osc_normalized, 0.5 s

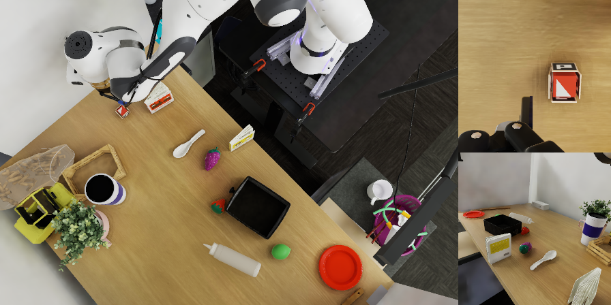R 591 -312 346, -1 -4 -100, 1 100 -4, 69. Camera 649 244 1474, -15 -15 -98, -71 70 0

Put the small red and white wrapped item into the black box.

[0.002, 0.001, -0.032, -0.009, 0.004, -0.002, -0.55]
